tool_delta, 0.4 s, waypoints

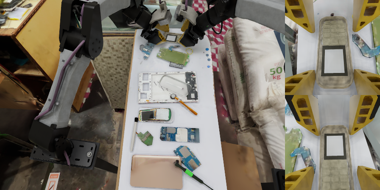R 119 512 530, -61 75 25, 29 -8 95, 56. L 51 528 553, 75 63 -17, -29 8 -95, 50. Camera 552, -7 88 47, 100 8 0

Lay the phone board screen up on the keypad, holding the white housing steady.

R526472435495504496501 L500500500500500500495
